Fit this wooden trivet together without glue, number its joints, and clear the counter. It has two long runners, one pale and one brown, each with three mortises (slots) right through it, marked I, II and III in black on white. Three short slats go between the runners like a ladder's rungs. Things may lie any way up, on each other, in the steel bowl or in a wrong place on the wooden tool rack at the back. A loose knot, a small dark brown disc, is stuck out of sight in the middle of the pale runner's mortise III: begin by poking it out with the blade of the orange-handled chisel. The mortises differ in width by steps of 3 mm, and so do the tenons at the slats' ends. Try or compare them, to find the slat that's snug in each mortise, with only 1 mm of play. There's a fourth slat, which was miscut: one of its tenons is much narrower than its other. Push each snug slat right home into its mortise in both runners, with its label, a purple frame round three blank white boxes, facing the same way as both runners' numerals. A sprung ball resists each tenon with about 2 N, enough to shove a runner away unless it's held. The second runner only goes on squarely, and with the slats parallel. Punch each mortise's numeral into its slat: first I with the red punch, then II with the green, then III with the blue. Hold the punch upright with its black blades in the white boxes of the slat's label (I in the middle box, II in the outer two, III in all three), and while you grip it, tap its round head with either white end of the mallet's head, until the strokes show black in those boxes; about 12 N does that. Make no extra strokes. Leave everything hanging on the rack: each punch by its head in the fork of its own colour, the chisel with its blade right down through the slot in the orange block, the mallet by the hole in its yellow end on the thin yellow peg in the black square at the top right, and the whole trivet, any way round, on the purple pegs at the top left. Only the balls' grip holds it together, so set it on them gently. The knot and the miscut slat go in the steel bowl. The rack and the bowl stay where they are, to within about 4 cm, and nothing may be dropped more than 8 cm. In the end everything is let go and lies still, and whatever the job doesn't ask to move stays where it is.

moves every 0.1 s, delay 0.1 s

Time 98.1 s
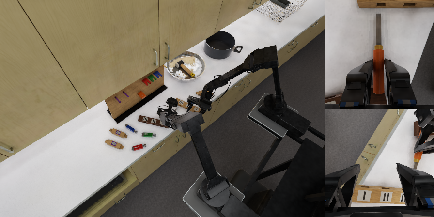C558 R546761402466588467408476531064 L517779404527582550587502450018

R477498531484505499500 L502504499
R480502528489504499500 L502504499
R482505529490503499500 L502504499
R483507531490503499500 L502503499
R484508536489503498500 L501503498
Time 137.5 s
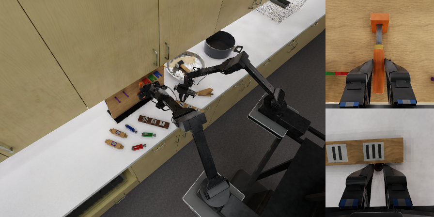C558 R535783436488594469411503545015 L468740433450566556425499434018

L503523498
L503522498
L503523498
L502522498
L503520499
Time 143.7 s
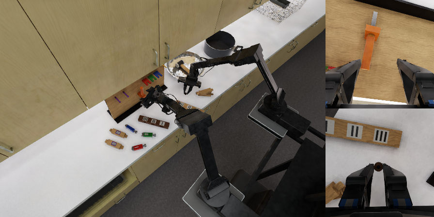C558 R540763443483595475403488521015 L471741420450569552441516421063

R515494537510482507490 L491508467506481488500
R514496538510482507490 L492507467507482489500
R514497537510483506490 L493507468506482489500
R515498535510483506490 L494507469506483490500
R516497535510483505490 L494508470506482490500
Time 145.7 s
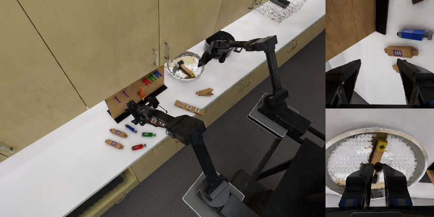C558 R567757497471595508451492413015 L450747386445578529556561443063

R505527529505493498490 L492520484504484492500
R500532529504495499490 L491521483506481491500
R494536524503496499490 L490522482507479490500
R492535520 L489522481508479490500
R493532515 L490523481507479490500
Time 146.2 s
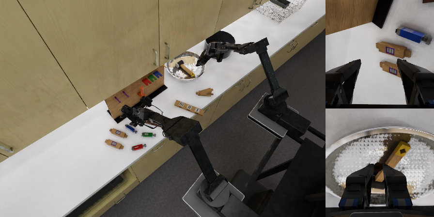C558 R566768508471595511460498408015 L446750381446581524574559467063

R494530513 L490522480507479491500
R496524509 L492523482508479491500
R498520507 L492522482508479491500
R499512505 L496519487504486493500
R501509503 L496518488504488494500
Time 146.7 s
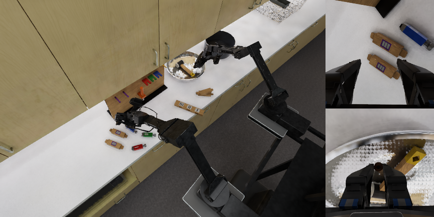C558 R564776512471595511461499408015 L441754375448583519585553499063

R501506502 L497518489504487494500
R502506501 L497518488504487493500
R502505501 L498516490502491495500
R502506501 L499515490502492495500
R501504501 L499517490503491495500
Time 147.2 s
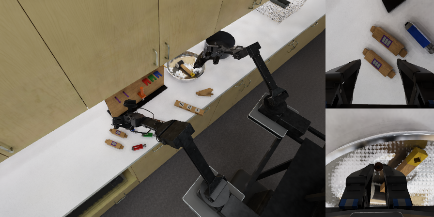C558 R564778512471595511461499408015 L439756371451585517587547517063

R501502501 L499517490503489495500
L498517489503489495500
L499516491502492495500
L501514493500495496500
L501513495499497498500
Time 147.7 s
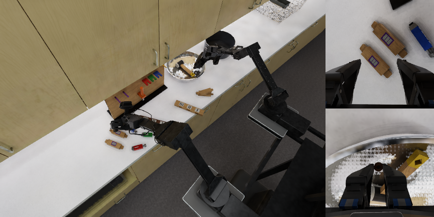C558 R564778512471595511461499408015 L438758369452586516586542529063

L503513497
L503512497
L504513498
L503509498
L502506498
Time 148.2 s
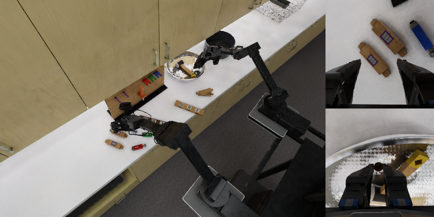C558 R564778512471595511461499408015 L438760368453587514586542530063

L501503500
L501503500
hold
hold
hold
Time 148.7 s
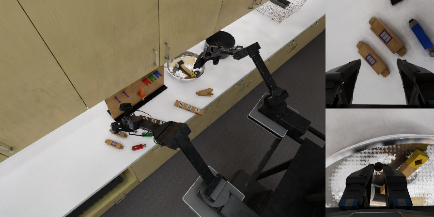C558 R564778512471595511461499408015 L438761368453587514586541530063

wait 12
L498502495503494497500
L495506491506487495500
L492508487508481494500
L489509483508479493500
L489508483509479493500
L490508483509478493500
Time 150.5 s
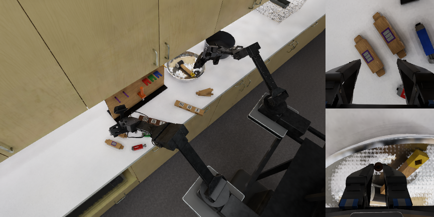C558 R564778512471595511461499408015 L437763366457589513580531552063

L490508484509478494500
L491509484508479493500
L491507485508479494500
L492506486508481494500
L494505489506486496500
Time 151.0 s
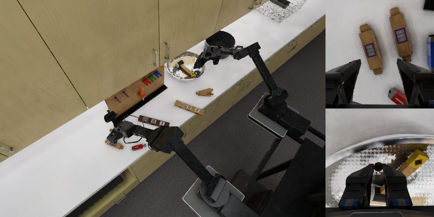C558 R564778512471595511461499408015 L433767360462592511559514580063

L494504490505488496500
L494504491505488496500
L494504490505488496500
L495503491503490497500
L495502491503491498500
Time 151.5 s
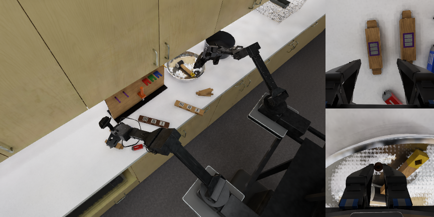C558 R564778512471595511461499408015 L432769358465593512546506589063

L495502492503491497500
L496502493502494498500
L496500495501496499500
L497500495
L498500497
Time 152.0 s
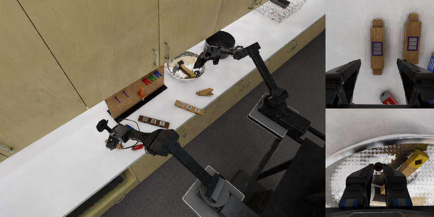C558 R564778512471595511461499408015 L431769357466593512538502593063

L498500497
L498500496
L498500496
L499500497
hold
hold
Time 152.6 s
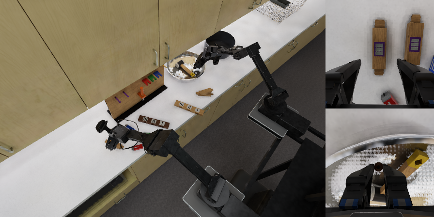C558 R564778512471595511461499408015 L431770356466594511537502593063

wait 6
R500501500500500500514
R500501500499500499512
R500500501500500500509
hold
hold
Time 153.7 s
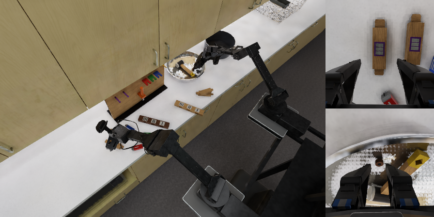C558 R564778512471595511461499408025 L431770356466594511537502593063

hold
L498506501500501500489
L496513503500501500489
L494520504500501500493
L492521505
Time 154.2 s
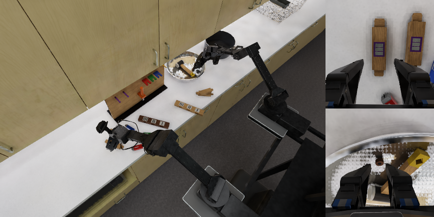C558 R564778512471595511461499408025 L431772356467594511537502593053

L492515504
L493512504
L493510503
L493510503
L493508503
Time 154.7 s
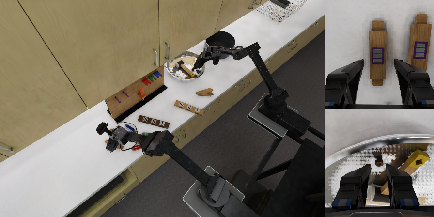C558 R564778512471595511461499408025 L429779357467594511538502593052

L494504502
L495505501
L495505501
L494507501
L495506501
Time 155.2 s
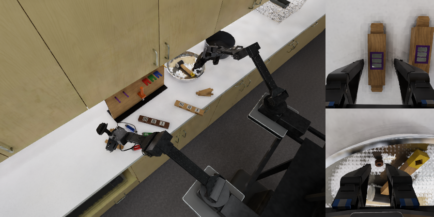C558 R564778512471595511461499408025 L427782358467594512538502593052

L496503500
L496500500
L496500499
L496500499
L497499499
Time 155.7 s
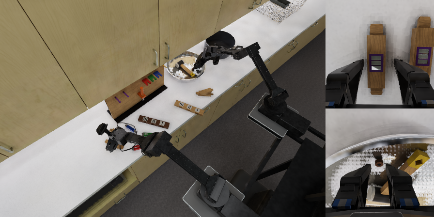C558 R564778512471595511461499408025 L427783358467594512538502592052

L498499500
L498499500500500501464
L499500500500500500464
L500501500500500500477
L500501500500500500487
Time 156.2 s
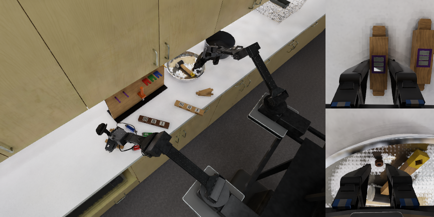C558 R564778512471595511461499408025 L426783358467594512538502592030

L500501499500500500487
L500500500500500500487
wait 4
R502493498 L500494500
R504485496 L500488500
R508470491 L501477502
R512458487 L503466503500501500490
R512455482499502501540 L510462514501506501490
